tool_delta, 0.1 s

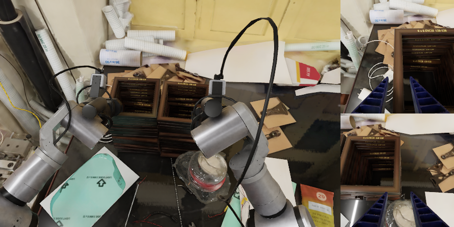R 129 650 459, 6 71 70, 100 0 -8, 41. L -208 717 565, 5 61 79, 100 0 -6, 39. Camera 957, 0 81 58, 100 0 0

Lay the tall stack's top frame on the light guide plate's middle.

R500501501500500500499 L500500500500500500501
